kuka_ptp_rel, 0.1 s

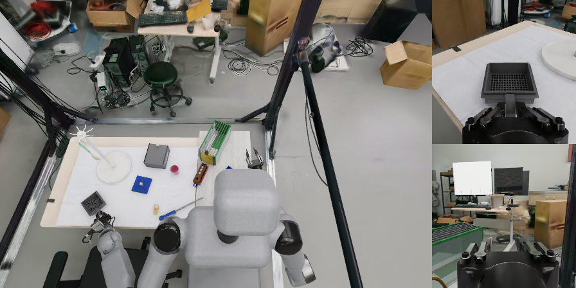R joints -84 71 21 118 13 -7 4, 496 -148 166, 97 24 -9, 24 -97 0, 40. L joints 122 -68 -76 -106 -60 15 -8, 159 705 42, 59 58 -57, 70 -71 1, 16. Camera -105 30 1365, 47 1 -88, 1 -100 -1

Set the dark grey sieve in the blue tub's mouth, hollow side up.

R: GRIP(40.4)
L: PTP_REL {A1 0.71, A2 -0.64, A3 -2.98, A4 -2.33, A5 -0.78, A6 2.84, A7 -0.05}
L: GRIP(3.5)
